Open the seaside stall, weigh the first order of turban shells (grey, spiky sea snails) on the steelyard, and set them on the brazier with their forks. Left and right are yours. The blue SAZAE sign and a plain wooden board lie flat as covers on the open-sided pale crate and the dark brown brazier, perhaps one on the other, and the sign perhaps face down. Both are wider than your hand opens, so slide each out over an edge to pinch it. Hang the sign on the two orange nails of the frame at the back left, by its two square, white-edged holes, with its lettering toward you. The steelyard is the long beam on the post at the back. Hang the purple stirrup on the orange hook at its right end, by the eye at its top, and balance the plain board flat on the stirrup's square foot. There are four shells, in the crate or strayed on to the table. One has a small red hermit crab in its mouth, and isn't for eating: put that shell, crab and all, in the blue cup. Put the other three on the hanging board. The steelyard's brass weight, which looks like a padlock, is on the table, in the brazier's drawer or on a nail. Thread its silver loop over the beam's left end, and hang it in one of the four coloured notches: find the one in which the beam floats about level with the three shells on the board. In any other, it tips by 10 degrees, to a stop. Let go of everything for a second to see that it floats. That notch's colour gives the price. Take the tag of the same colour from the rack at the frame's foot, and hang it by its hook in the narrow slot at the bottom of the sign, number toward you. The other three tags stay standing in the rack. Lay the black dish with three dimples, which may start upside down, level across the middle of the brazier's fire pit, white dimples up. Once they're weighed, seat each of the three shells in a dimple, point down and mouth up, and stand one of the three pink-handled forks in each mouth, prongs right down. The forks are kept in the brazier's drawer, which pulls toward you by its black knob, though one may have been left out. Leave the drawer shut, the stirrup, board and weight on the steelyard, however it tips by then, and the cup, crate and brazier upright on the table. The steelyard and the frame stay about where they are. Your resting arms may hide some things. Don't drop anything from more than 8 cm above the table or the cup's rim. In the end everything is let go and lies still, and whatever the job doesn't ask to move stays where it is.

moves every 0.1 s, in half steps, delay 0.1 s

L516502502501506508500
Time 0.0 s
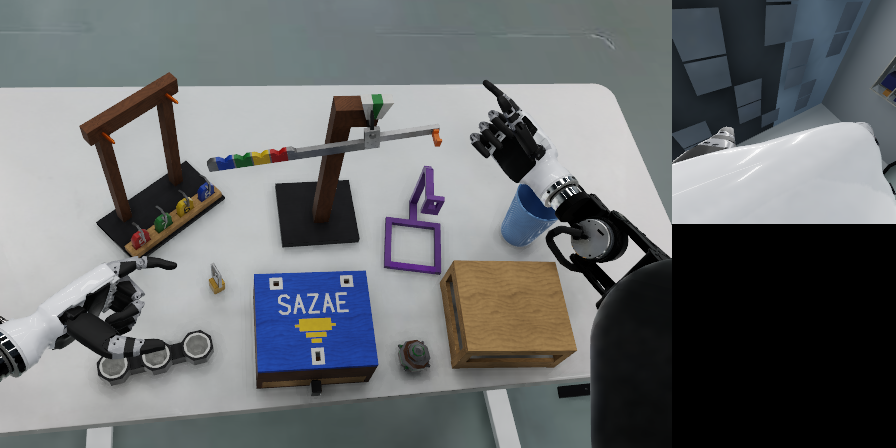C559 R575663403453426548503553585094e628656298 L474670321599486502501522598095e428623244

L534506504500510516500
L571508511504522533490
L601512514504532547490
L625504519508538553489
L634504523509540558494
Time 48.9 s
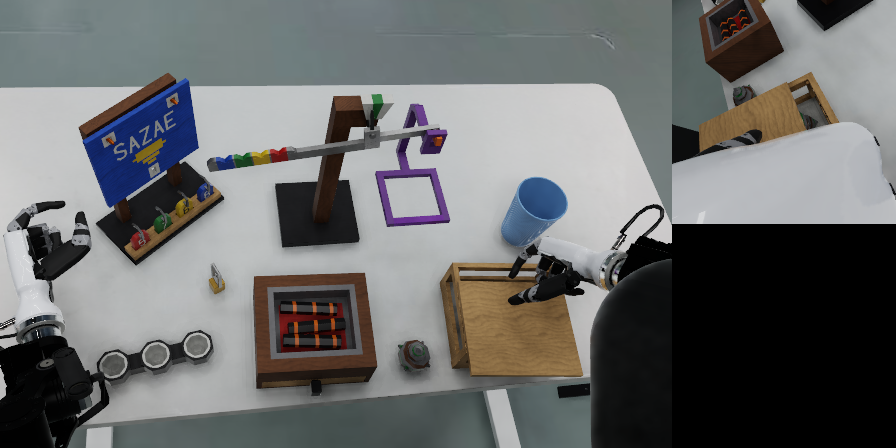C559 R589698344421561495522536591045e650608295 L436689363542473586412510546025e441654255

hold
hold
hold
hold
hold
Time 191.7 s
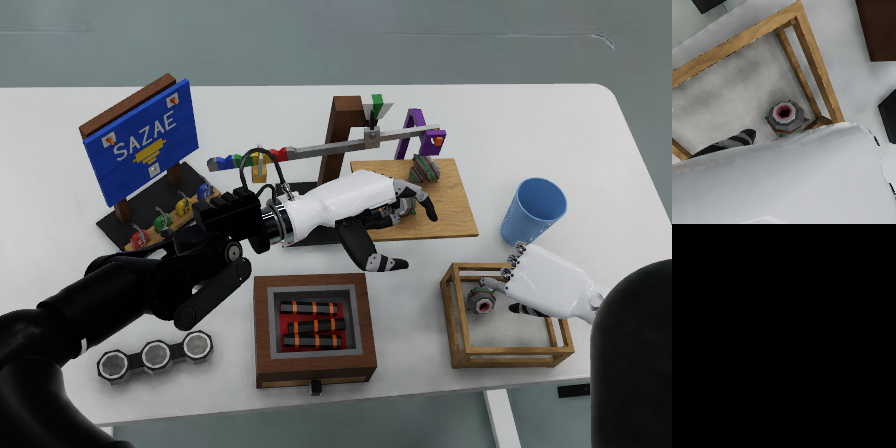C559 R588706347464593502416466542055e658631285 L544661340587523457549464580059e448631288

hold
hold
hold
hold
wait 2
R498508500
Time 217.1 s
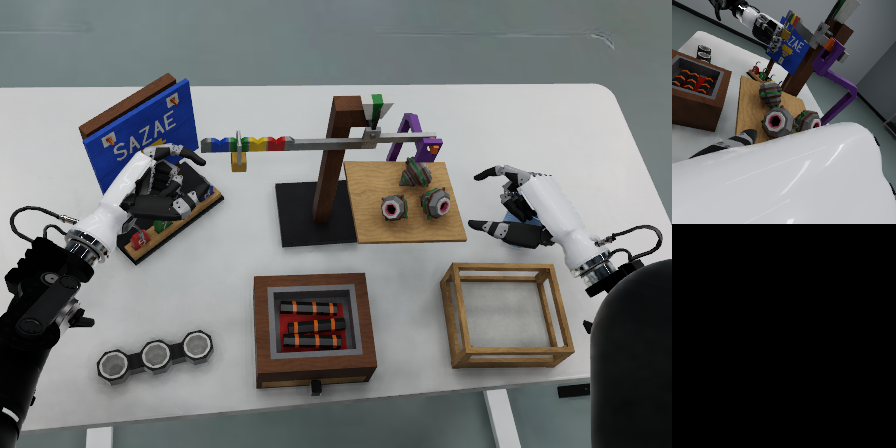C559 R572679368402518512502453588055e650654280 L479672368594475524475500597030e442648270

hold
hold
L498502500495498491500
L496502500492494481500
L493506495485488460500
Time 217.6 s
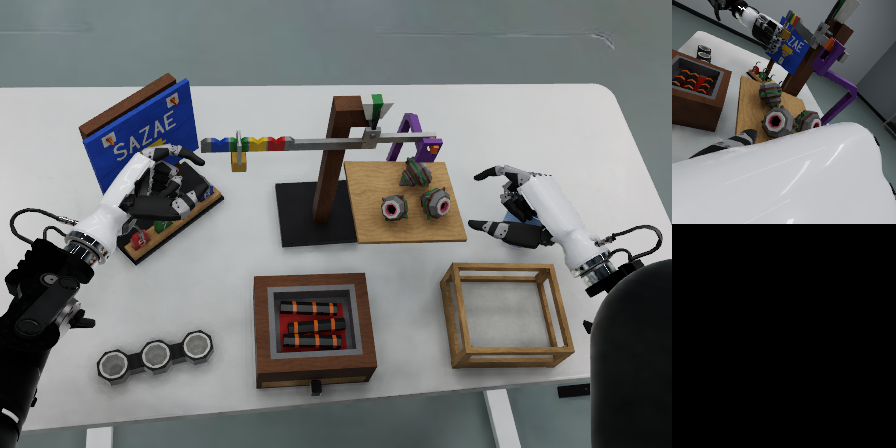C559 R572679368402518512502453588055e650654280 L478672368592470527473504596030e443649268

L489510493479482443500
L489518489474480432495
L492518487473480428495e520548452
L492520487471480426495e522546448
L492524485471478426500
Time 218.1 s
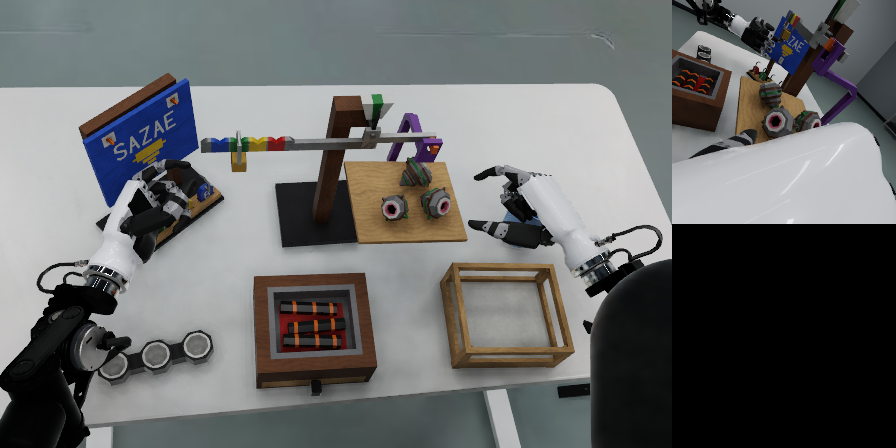C559 R572679368402518512502453588055e650654280 L474672368559436549469538587029e446657261

L492520487471478428500
L491516489473478428500
L493516491475480426500
L495518493475480424500
L498522498477482425500
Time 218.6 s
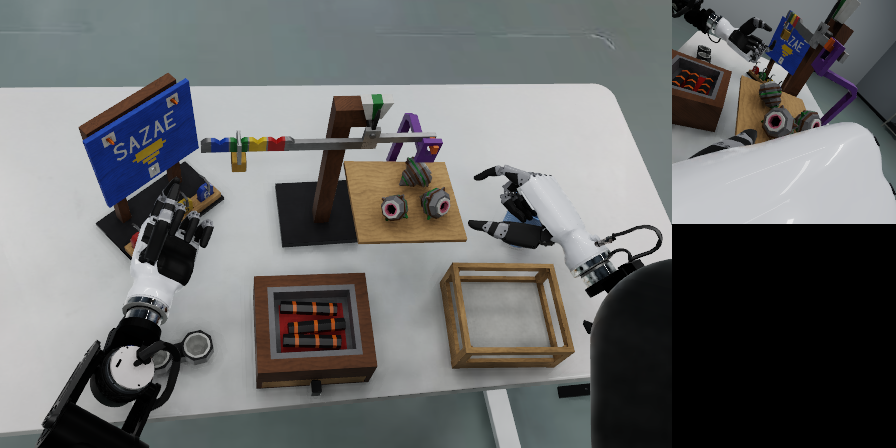C559 R572679368402518512502453588055e650654280 L468676367499431572491572569027e451664251

L500524500479482425500
L501524504481482423500
L503524506483482421500
L505524505485484422500
L506524503487484422500
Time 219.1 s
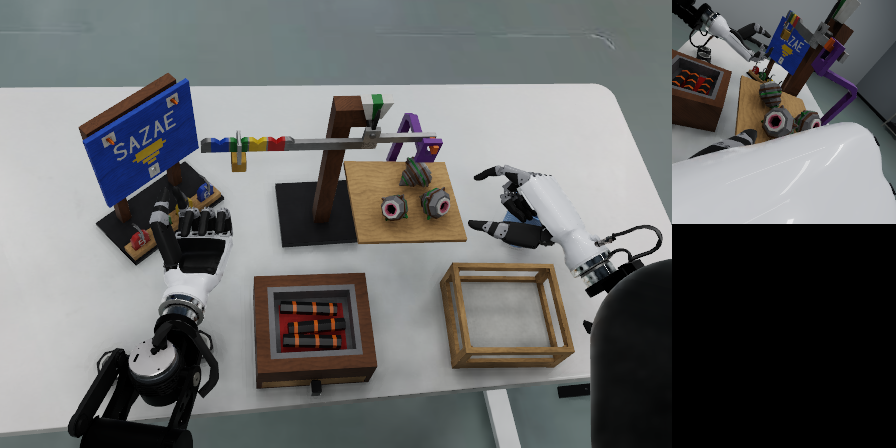C559 R572679368402518512502453588055e650654280 L465682368447465577534575557027e461671248

L508528501492484420495
L510530499494484421495e534514504
L510546501498482421500e530510506
L500552502501478426500
L500568504503474430500
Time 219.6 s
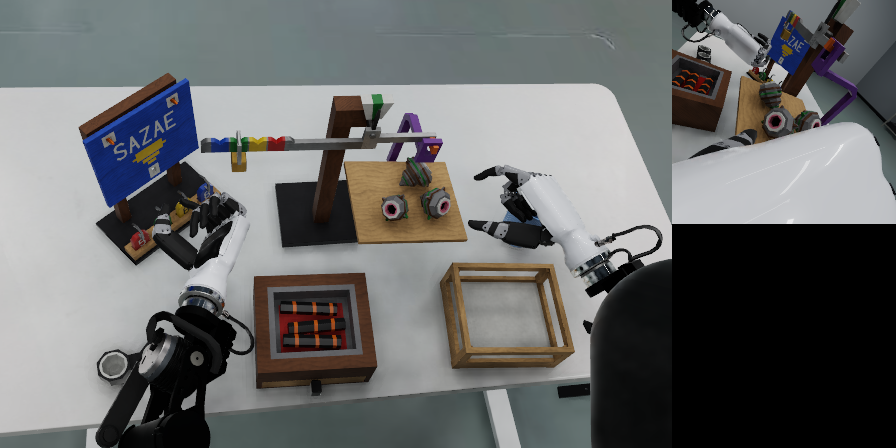C559 R572679368402518512502453588055e650654280 L465694368429521567569535563022e471676249

L505576505504474432500
L509560505502482450500e514502516
L508536503502488470500e490496515
L492510503501494490500
L490502503
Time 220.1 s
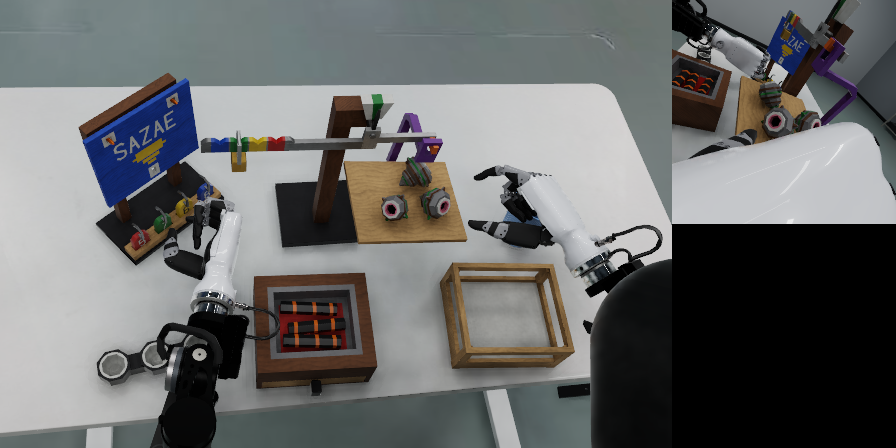C559 R572679368402518512502453588055e650654280 L467707368433546557567507574022e477677251

L498500504
hold
hold
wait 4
L496502501
L493506505
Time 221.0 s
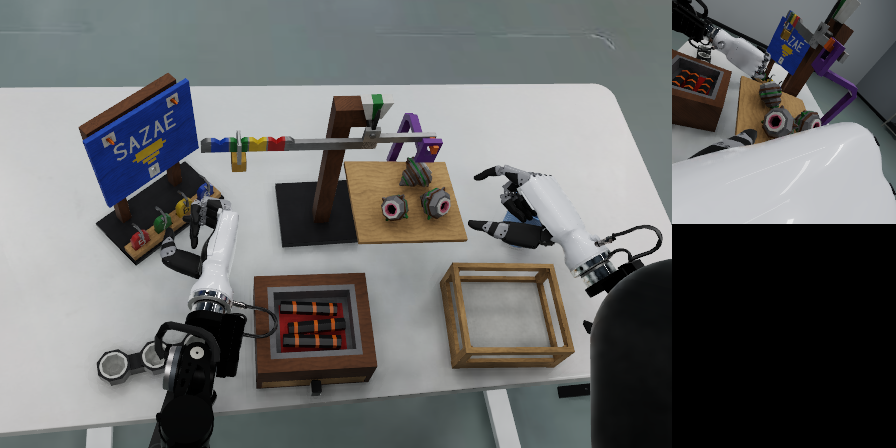C559 R572679368402518512502453588055e650654280 L466707368433547557567506574022e476677252

L491506507
L493504505e471490510
L493502505e464488512
L479500507
L483500508
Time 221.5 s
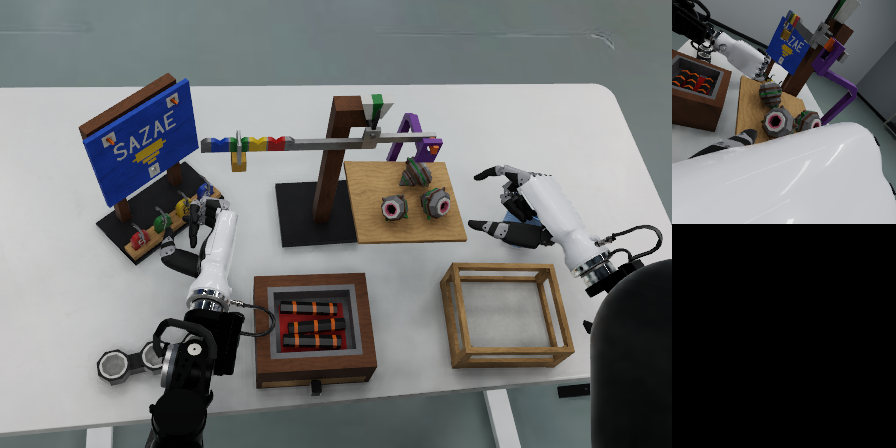C559 R572679368402518512502453588055e650654280 L465709370433547557567506574022e473676254

L493504507
L493504507e482492512
L491504507e478490513
L483500508
L485500506
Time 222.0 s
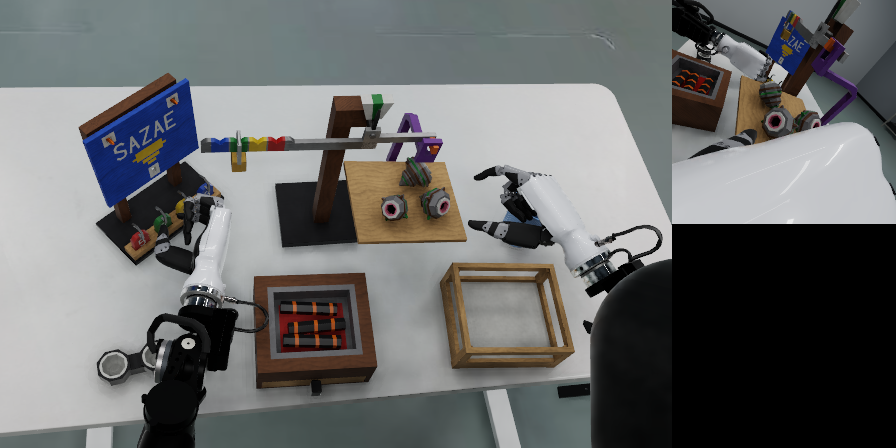C559 R572679368402518512502453588055e650654280 L463710371433547557567506574022e470674257

L491504505
L491504507
L491504507e486492514
L493504507e484490512
L489498505
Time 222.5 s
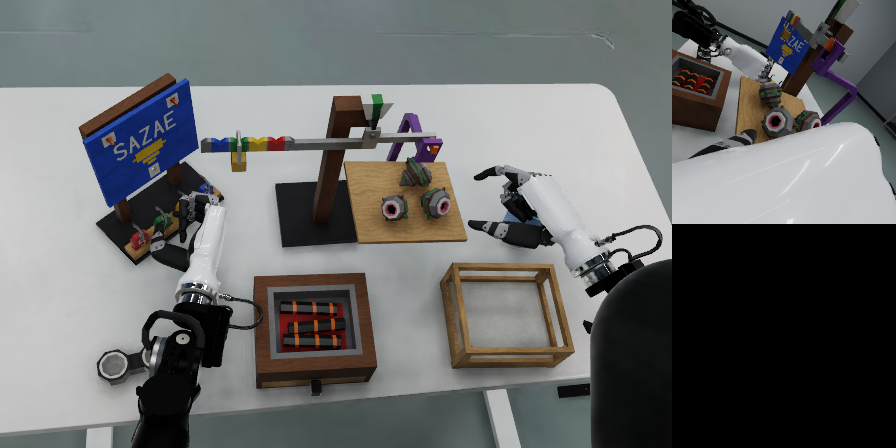C559 R572679368402518512502453588055e650654280 L461711373433547557567506574022e468673259

L494498501
hold
hold
L498500500500498500481
L498500500500498500481
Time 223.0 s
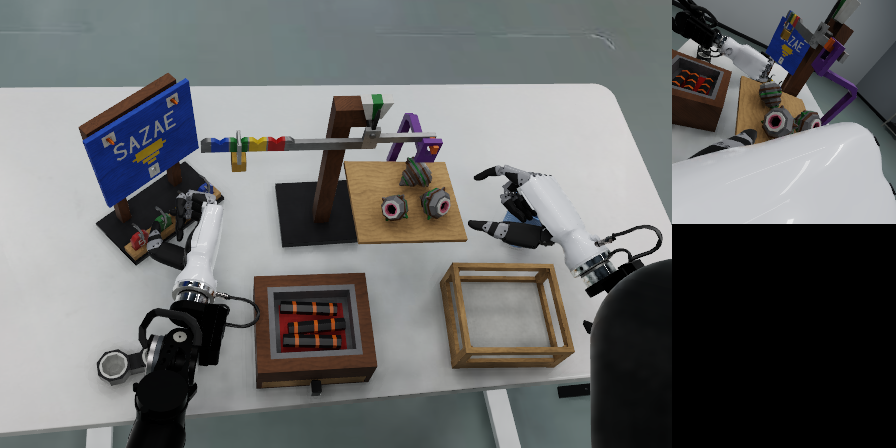C559 R572679368402518512502453588055e650654280 L460711373432547557567506574004e467673259

hold
hold
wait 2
L502486500
L502472500
L507458505498502498500
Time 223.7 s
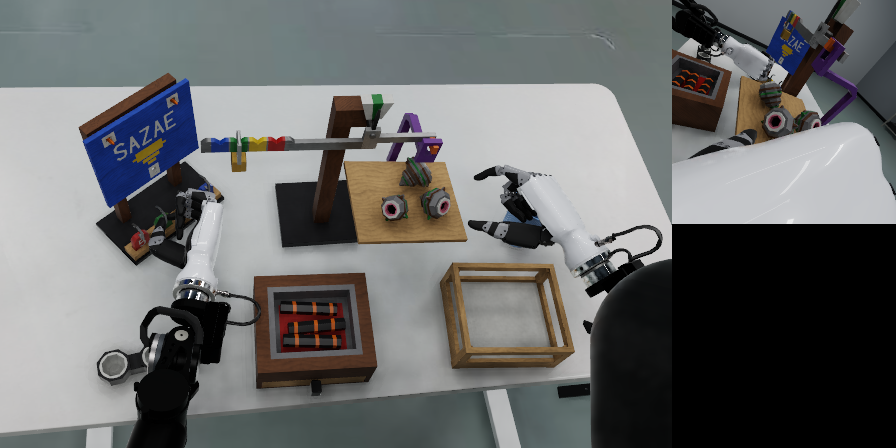C559 R572679368402518512502453588055e650654280 L461709373432547556566507574002e467672260

L511452509
L512446518497502496500
L515446524495502493500
L501462524
L487482523
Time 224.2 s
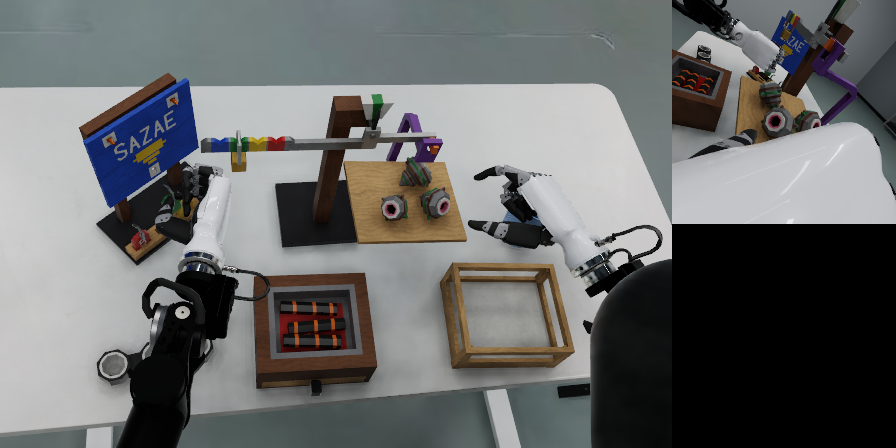C559 R572679368402518512502453588055e650654280 L464699377435552555568507573002e465671261

L486496512e488490515
L493496505e489492507
L494496501
L494498501
L496498501
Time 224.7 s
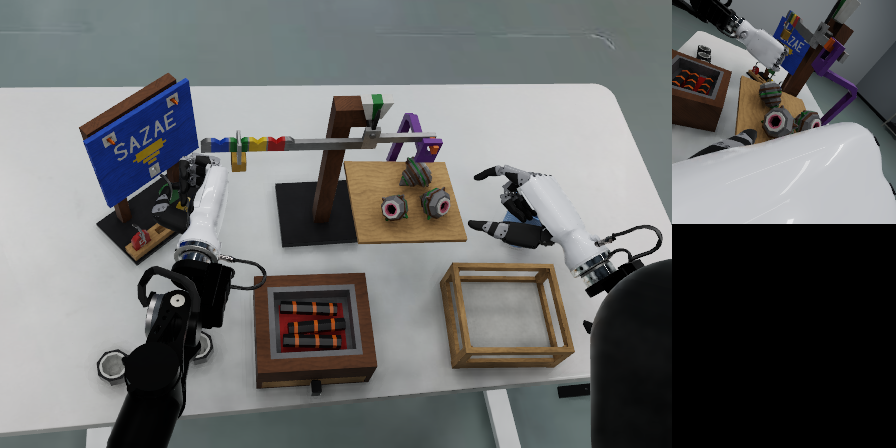C559 R572679368402518512502453588055e650654280 L463698379435552555568507573002e463670264

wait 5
L498500504
L495500505
L493498505
L493498505
L495500505
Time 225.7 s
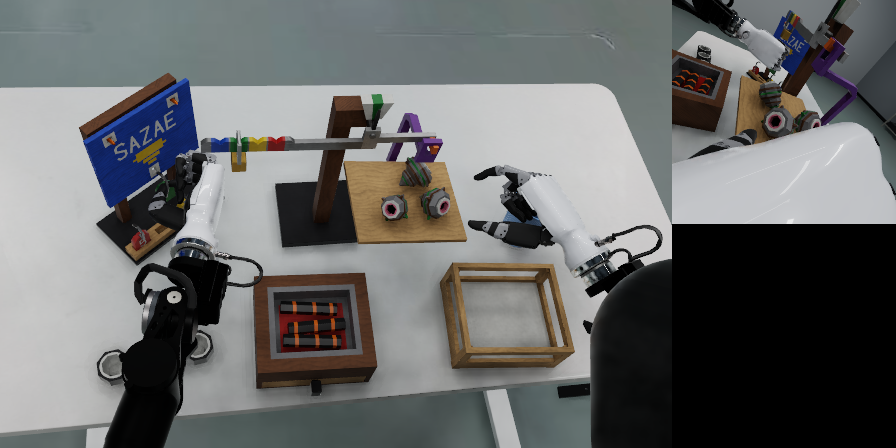C559 R572679368402518512502453588055e650654280 L461698380435552555568507573002e463669264

L498500504
L498500502
hold
L500500502
L501500506
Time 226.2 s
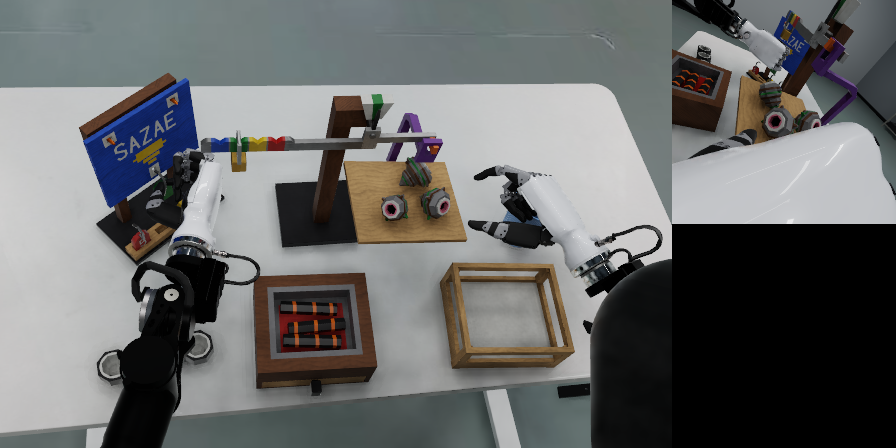C559 R572679368402518512502453588055e650654280 L461698380435552555568507573002e463669265

L499500506
hold
L498504504
L493506505
L496504503
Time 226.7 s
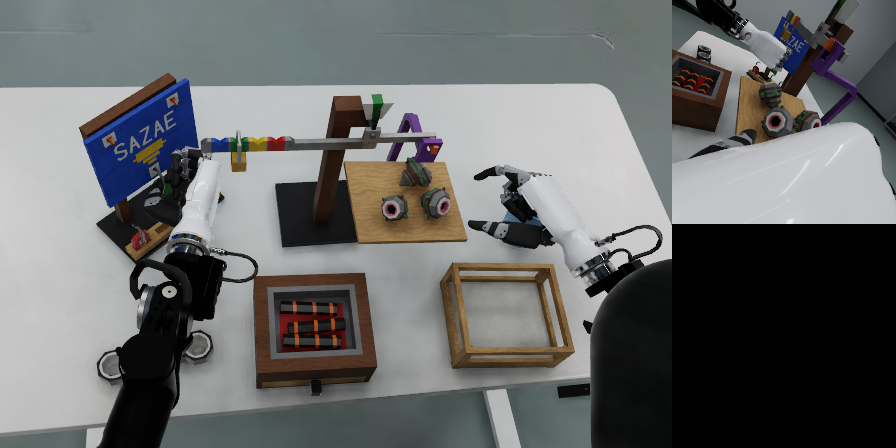C559 R572679368402518512502453588055e650654280 L460698381435552555568507573002e463669266

hold
hold
hold
L497500506493500493500
L493502509488500486500
L490496513493500491500
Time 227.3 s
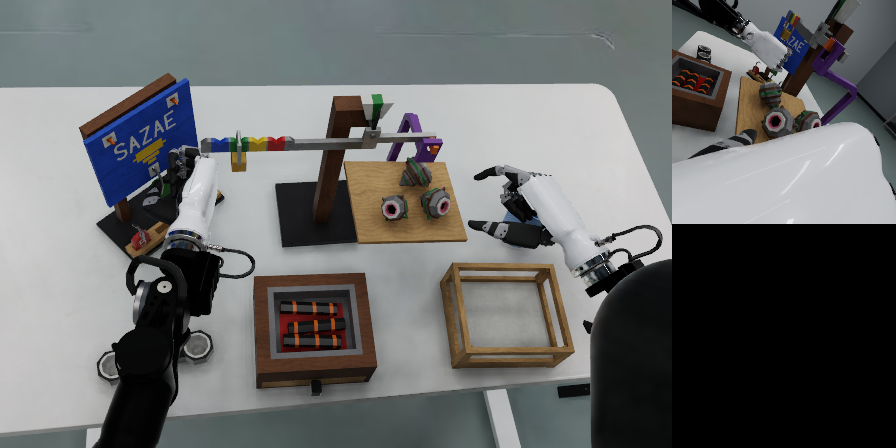C559 R572679368402518512502453588055e650654280 L459699382438558553568506573002e463668267

L491498511
L498502502
L505504495
L505504495
L502506496
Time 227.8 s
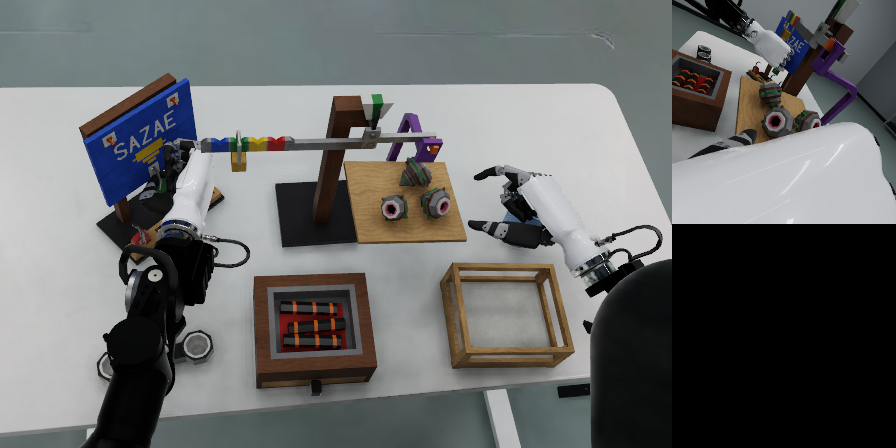C559 R572679368402518512502453588055e650654280 L458699383438559553568506573002e462667268

L502504498498500500520
L502504496498500500520
L502502498500500500513
hold
L500504498
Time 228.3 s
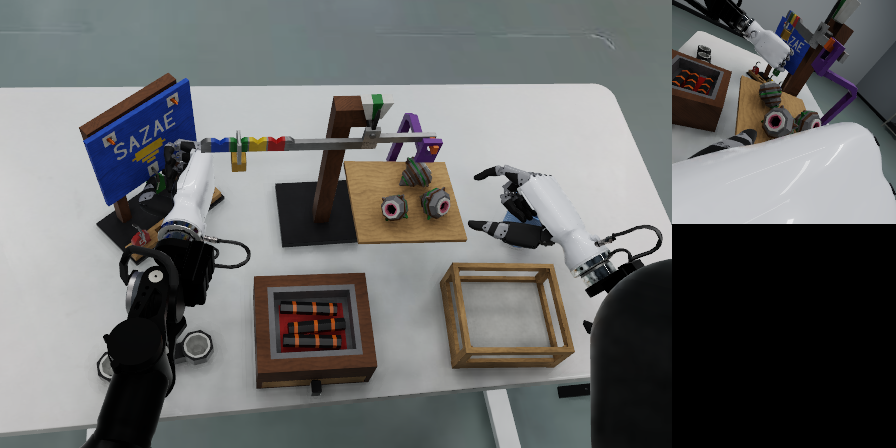C559 R572679368402518512502453588055e650654280 L459699383439559553568506573015e462667268

L500504498
hold
L513490490
L525478479
L540466471
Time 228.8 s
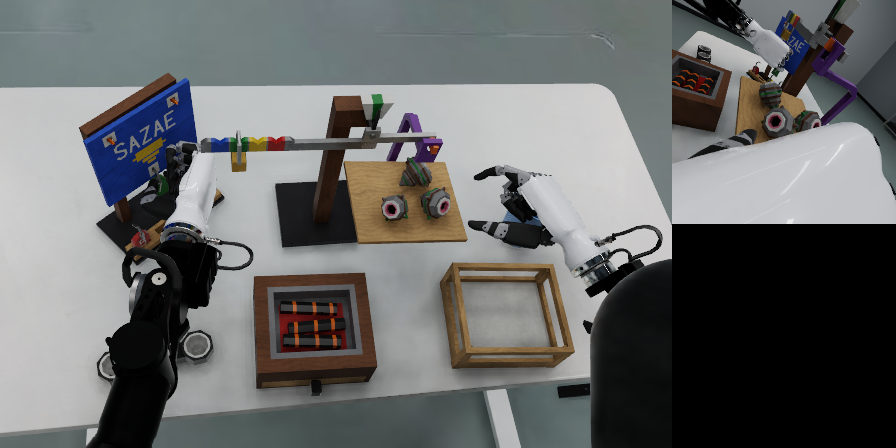C559 R572679368402518512502453588055e650654280 L460698382438559552568507573015e462668267

L545460463
L534468470
L523478481
L507490491
L502496498
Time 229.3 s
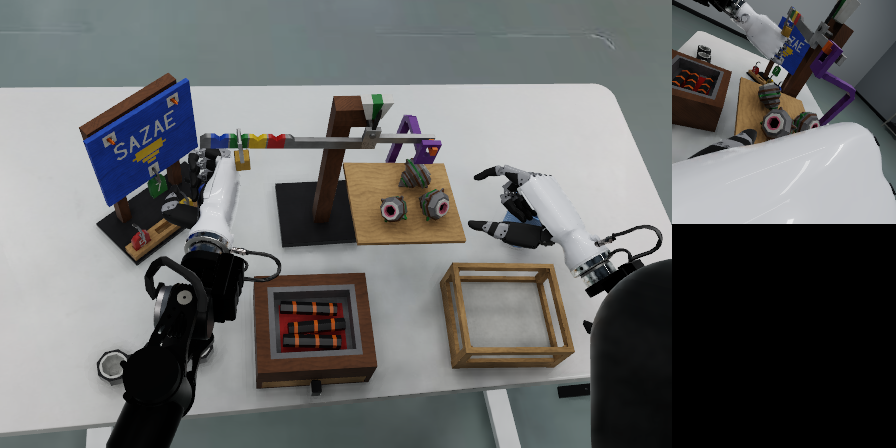C559 R572679368402518512502453588055e650654280 L468691375439559552568506573015e462669262

hold
hold
hold
hold
hold
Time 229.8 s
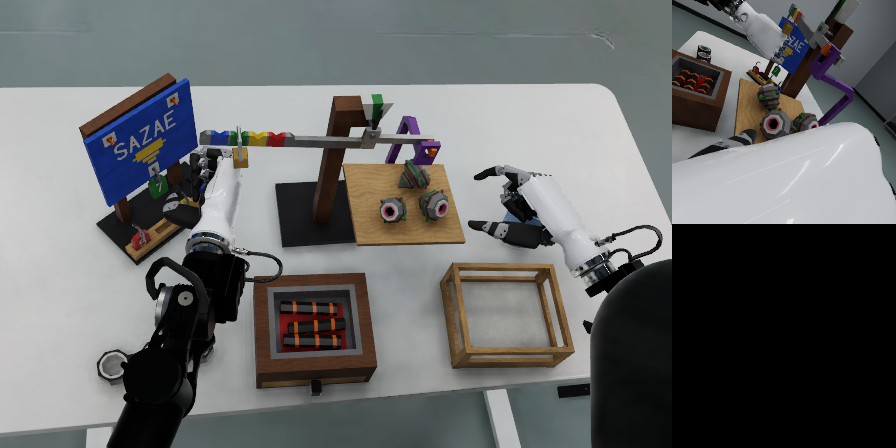C559 R572679368402518512502453588055e650654280 L468691375439559552568506573015e462670262

hold
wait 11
L500518496
L499536494
L499546488498502502500
L499540488499502506500
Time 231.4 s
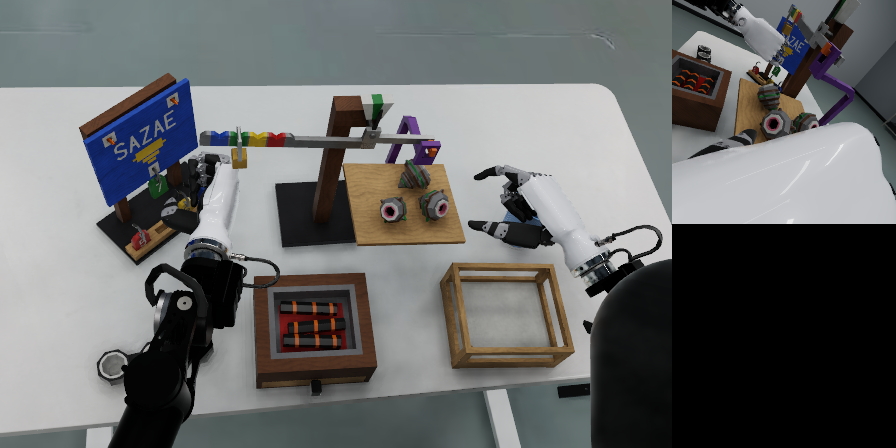C559 R572679368402518512502453588056e650654280 L467694375438558553568506573015e462670261

L496520479504514531500
L496506469510526554500
L486496464512532564506
L485490462512532570506
L483486462513532572506
